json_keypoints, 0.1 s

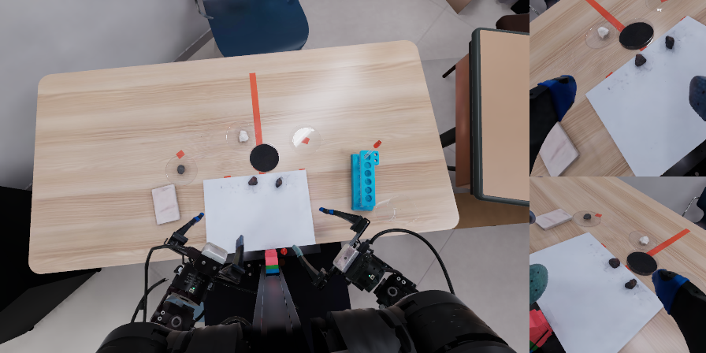R 128 -85 195, 68 70 -23, 73 -67 12, 89. L 150 104 179, 79 -42 -45, -56 -78 -26, 90. Camera 142 10 752, 19 -2 -98, -10 -99 0
{"right": {"points": [46.6, -168.3, 222.9, 88.1, -48.1, 188.0, 168.1, -121.6, 201.6]}, "left": {"points": [55.4, 154.6, 233.0, 119.3, 61.2, 165.1, 181.1, 147.3, 193.8]}}

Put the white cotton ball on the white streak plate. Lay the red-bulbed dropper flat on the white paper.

{"right": {"points": [56.1, -199.9, 206.4, 116.0, -88.9, 177.6, 178.4, -161.4, 189.6]}, "left": {"points": [96.2, 133.5, 223.1, 167.0, 51.6, 152.5, 214.5, 133.3, 171.0]}}
